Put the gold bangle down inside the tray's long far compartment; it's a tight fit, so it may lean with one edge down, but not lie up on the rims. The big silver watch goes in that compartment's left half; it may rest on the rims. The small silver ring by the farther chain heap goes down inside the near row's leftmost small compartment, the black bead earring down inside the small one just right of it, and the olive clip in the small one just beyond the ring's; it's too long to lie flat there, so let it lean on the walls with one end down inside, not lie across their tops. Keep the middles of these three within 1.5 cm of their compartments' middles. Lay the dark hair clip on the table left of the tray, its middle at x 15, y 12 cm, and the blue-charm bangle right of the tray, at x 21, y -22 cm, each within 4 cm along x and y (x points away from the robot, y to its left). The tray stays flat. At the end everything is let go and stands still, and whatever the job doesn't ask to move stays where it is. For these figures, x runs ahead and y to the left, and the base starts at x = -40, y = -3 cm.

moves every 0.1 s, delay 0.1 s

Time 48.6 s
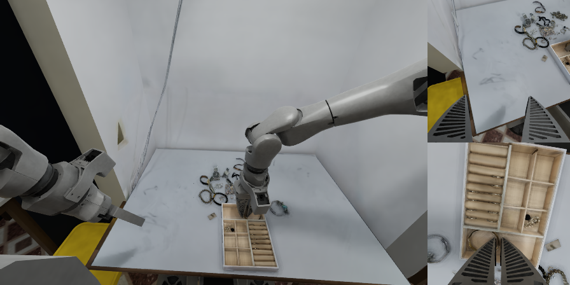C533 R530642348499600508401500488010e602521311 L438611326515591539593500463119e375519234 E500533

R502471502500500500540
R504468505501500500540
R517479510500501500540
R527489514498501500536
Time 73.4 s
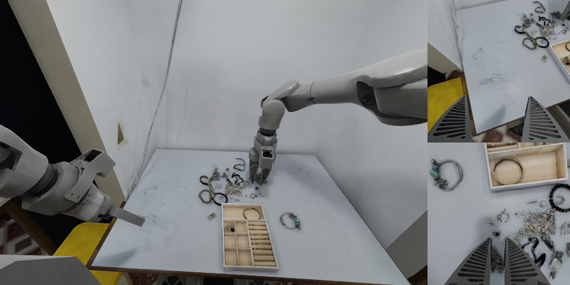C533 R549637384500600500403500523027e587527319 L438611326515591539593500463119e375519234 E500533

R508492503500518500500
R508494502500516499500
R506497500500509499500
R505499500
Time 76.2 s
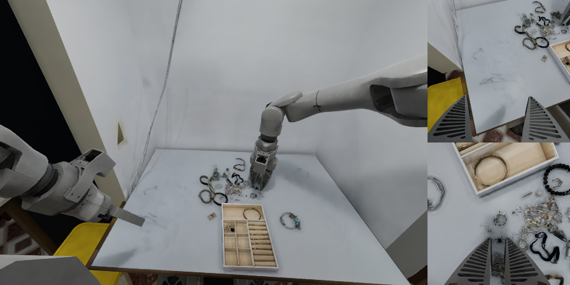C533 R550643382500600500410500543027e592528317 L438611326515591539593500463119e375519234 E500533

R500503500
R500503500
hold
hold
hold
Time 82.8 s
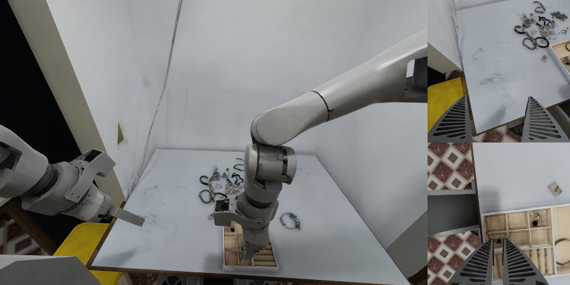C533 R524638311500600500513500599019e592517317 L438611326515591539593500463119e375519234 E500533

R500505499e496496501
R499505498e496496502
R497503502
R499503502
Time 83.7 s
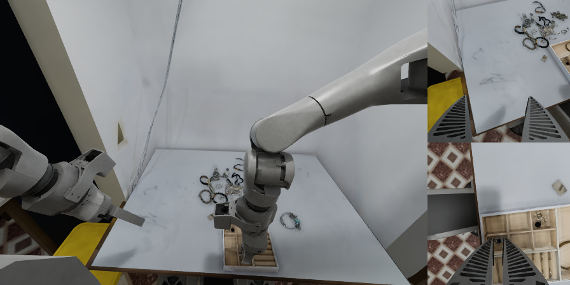C533 R524641311500600500513500599019e591518318 L438611326515591539593500463119e375519234 E500533

hold
R500500499500500500514
R500500498500500500505
hold
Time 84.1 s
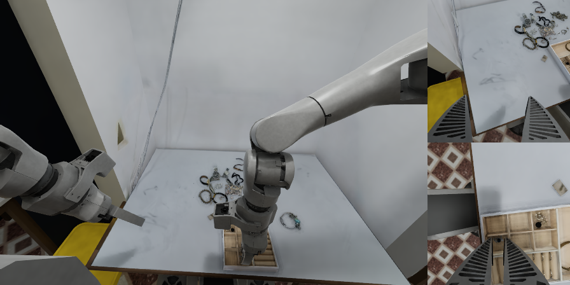C533 R524641311500600500513500599024e591518318 L438611326515591539593500463119e375519234 E500533

hold
R500488498
R500477498
R502475515501498500507
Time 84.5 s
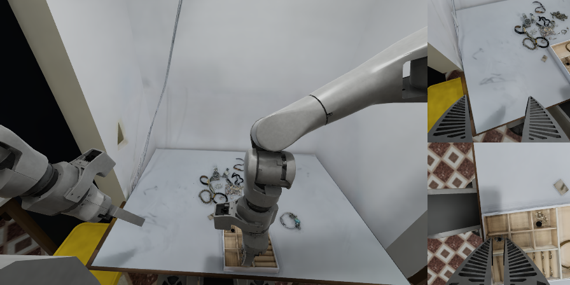C533 R524637310500600499513501599023e592516317 L438611326515591539593500463119e375519234 E500533

R505478528501496500507
R508487537501495500500
R508494538501495500500e503490497
R509498535500496499500e501486498
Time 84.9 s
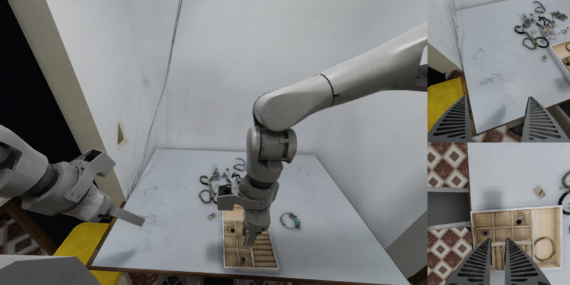C533 R527633322500600499506501600029e593512316 L438611326515591539593500463119e375519234 E500533

R504496526
R504497526501497500500
R506499532500495500500
R507498536500495501500e500487498
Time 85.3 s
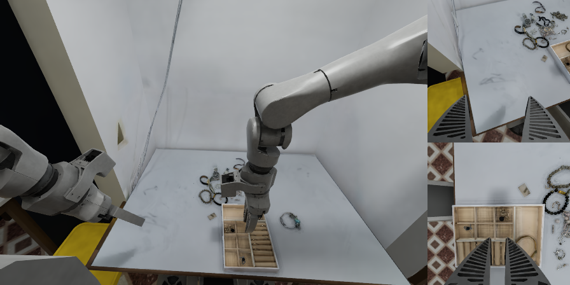C533 R530632334500600500500500600029e593509316 L438611326515591539593500463119e375519234 E500533

R504497524501497501500e499487498
R502495527502496500500
R506497533501495500500
R506497537500495500500
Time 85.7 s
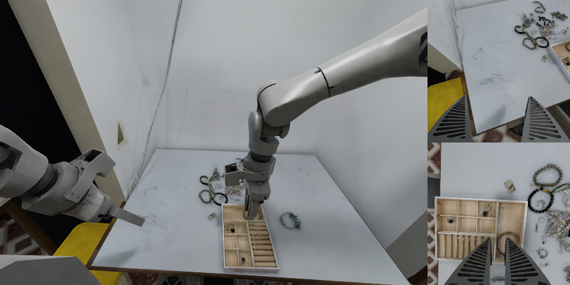C533 R533632345500600500494500600029e593506315 L438611326515591539593500463119e375519234 E500533

R503497525500497500500
R503498526501497500500
R506498532501495500500
R506498537501494501500e498506502
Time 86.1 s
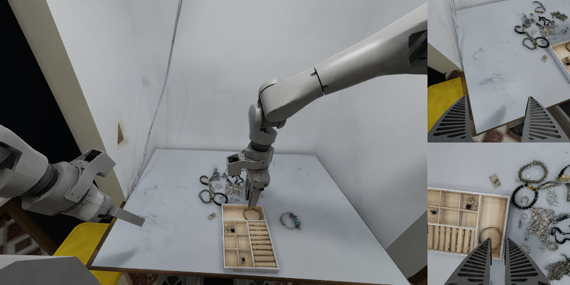C533 R536632357501600500488500599029e592506316 L438611326515591539593500463119e375519234 E500533

R503498525500496501500e500507501
R503500522499497501500
R504499531500496500500
R506500535501495500500
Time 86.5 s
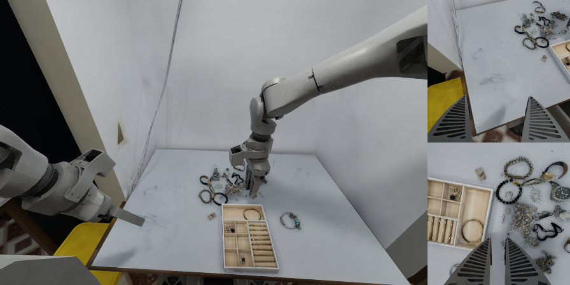C533 R538631369500600500481500598029e590508317 L438611326515591539593500463119e375519234 E500533

R503501522500496500500
R504501522500497500500
R505501526500496500500
R505501526500496500500
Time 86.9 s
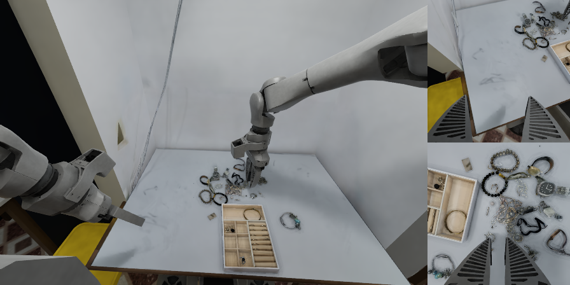C533 R541631380500600501475499597029e587511319 L438611326515591539593500463119e375519234 E500533

R503501520500497500500
R502501515500498500500
R502503511500498501500e496512502
R501505509
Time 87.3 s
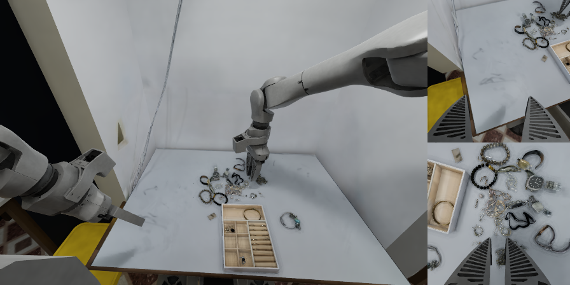C533 R543632387501600501472500596029e585515320 L438611326515591539593500463119e375519234 E500533

R499505507499499501500
R498503507
R496503506500498500500
R497503506
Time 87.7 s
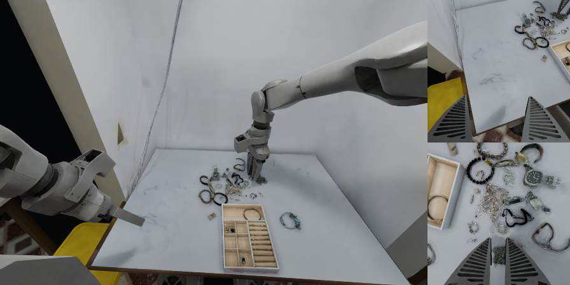C533 R544634389501600500470500596029e583519321 L438611326515591539593500463119e375519234 E500533

R497502506
R497501505
R496500503
R496499501
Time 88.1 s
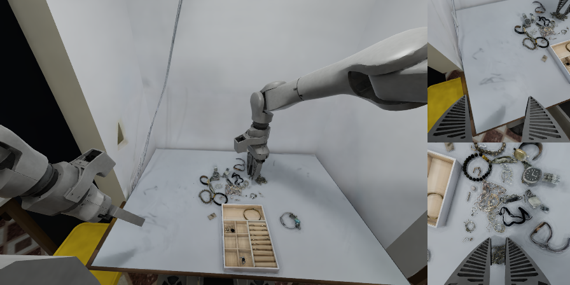C533 R544635391501600500470501595029e582521321 L438611326515591539593500463119e375519234 E500533

R496499501
R496499501
R496498501
R498499500
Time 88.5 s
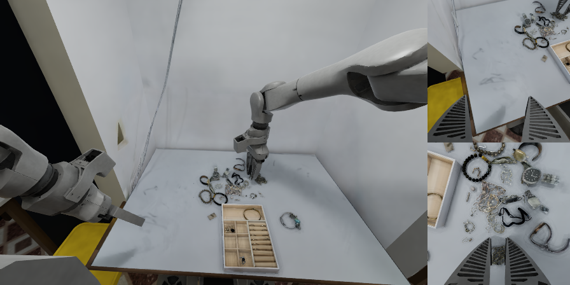C533 R544635391501600500470500595029e582521321 L438611326515591539593500463119e375519234 E500533

hold
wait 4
R497506500
R495512499
R495514498
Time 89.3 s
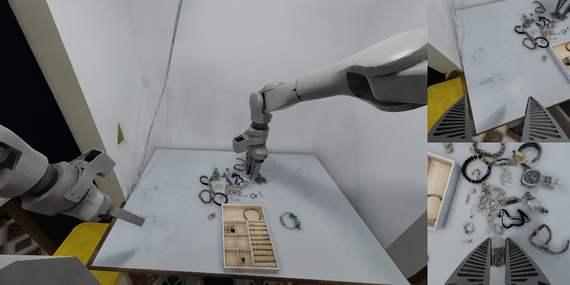C533 R542637391500600500470500595029e581522321 L438611326515591539593500463119e375519234 E500533

R497512498
R498510499
R498509499
R499506499
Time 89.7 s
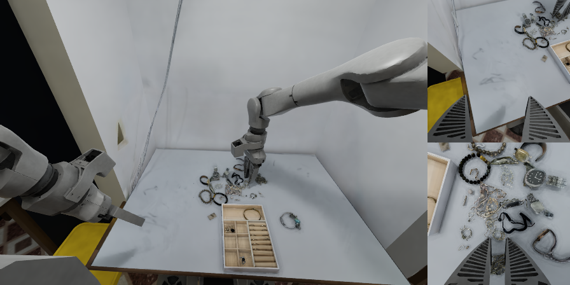C533 R541640390500600500470500595029e580524321 L438611326515591539593500463119e375519234 E500533

R499506500
R500507500
R500507500
R500505500
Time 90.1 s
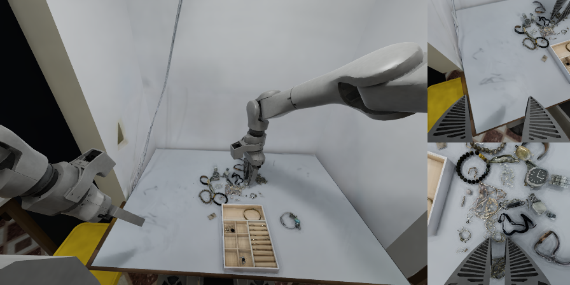C533 R541642390500600500470500595029e579526321 L438611326515591539593500463119e375519234 E500533

R500503500
R499503500
R499503500
R499502500
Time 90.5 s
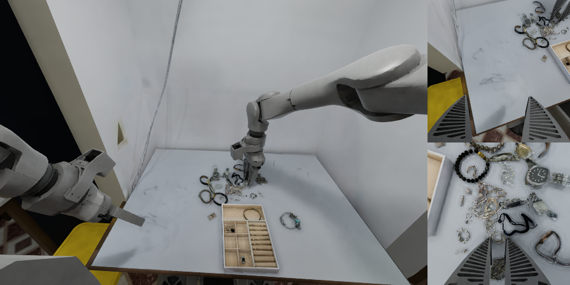C533 R541643390500600500470500595029e579526321 L438611326515591539593500463119e375519234 E500533

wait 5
R500501500
R500501500500499501500
R500501500
R501501500
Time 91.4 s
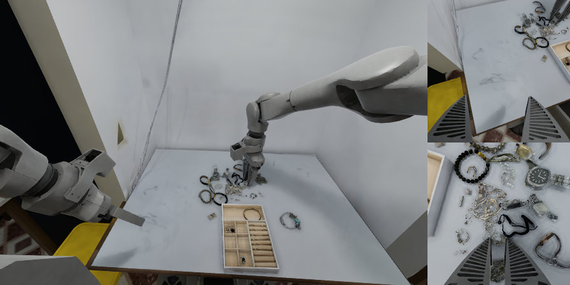C533 R541644391500600500469500595029e579527321 L438611326515591539593500463119e375519234 E500533

R501501499
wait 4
R499501499
R497500498
R497500498
R497500498
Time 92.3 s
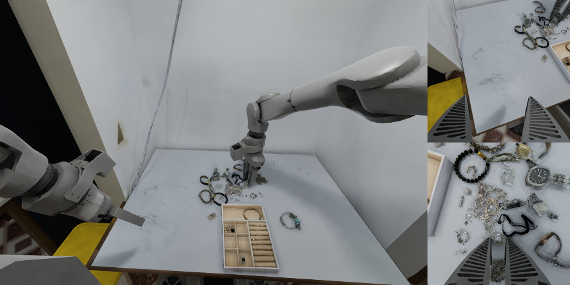C533 R541644391500600500469500595029e579527321 L438611326515591539593500463119e375519234 E500533

R497500498500500500494
R497500498500500500494
R497500499500499500488
R497500500500499501488
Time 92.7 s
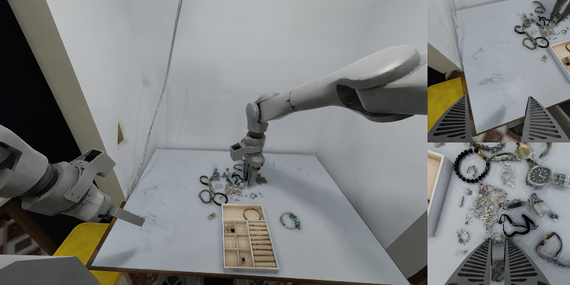C533 R541644390501600500470500595026e579526321 L438611326515591539593500462119e375519234 E500533

R497500500500499501488
R499500499500500501494
R500500499500500500494
R500500499500500500494
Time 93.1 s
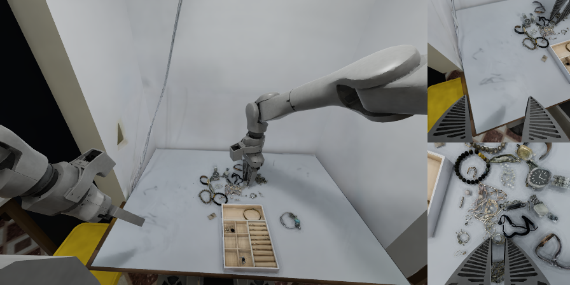C533 R540644390500600501469499595026e579526321 L438611326515591539593500463119e375519234 E500533

R499500499499500500504
hold
R499501498
R500501498
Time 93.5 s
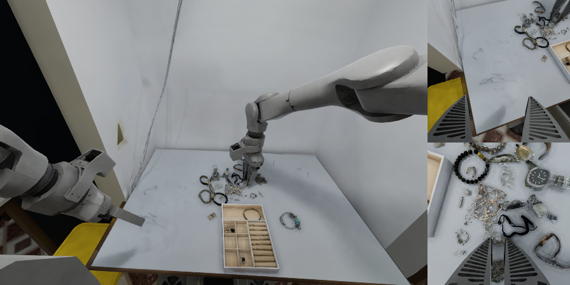C533 R540644391500600500469500595026e579527322 L438611326515591539593500463119e375519234 E500533

hold
hold
hold
hold
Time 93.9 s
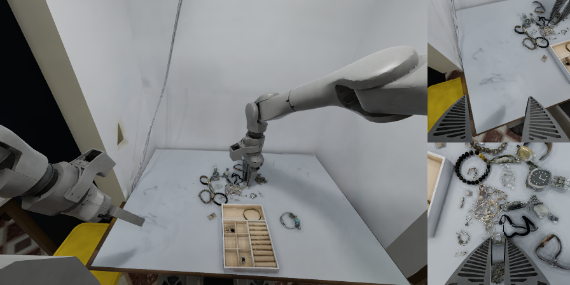C533 R540644390500600500469500595026e579526322 L438611326515591539593500463119e375519234 E500533

hold
R500494500
R500488500
R500475501
R501465502
R497466491502502500500
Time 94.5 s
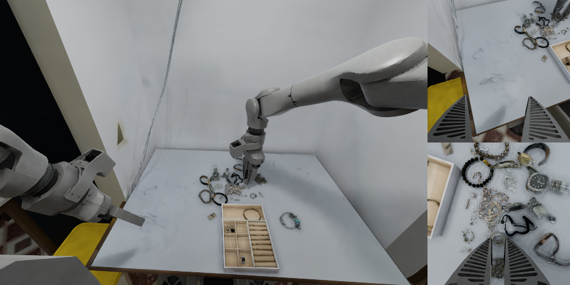C533 R540636389500600499469501595026e581521321 L438611326515591539593500463119e375519234 E500533

R493471478502504500500
R492482471501504500500
R492491471501504500500
R491496469501504500500
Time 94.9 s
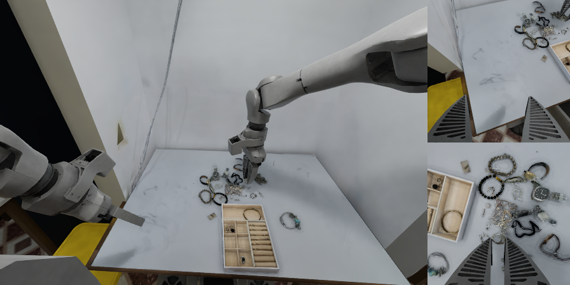C533 R537630377500600499474501597026e586512319 L438611326515591539593500463119e375519234 E500533

R494496482501503500500
R494495482501503500500
R491496475502504500500
R490497469501504500500
